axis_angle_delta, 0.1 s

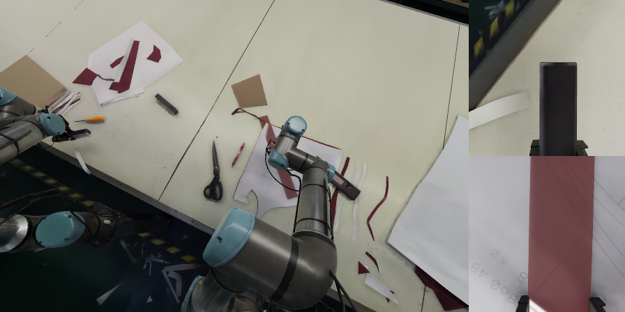R 665 -246 13, 0 1 -100, -66 76 0, 52. L 300 695 76, 0 0 -100, 78 62 0, 30. Camera 294 -178 920, 28 13 -95, 42 -91 0

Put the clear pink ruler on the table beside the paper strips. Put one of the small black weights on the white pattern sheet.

right position: -0.3 0.2 0.4; rotation: -0.60 0.77 0.22 0.2; gripper: 4.1
left position: 0.0 0.0 0.0; rotation: -0.05 -0.70 0.71 0.1; gripper: 0.8
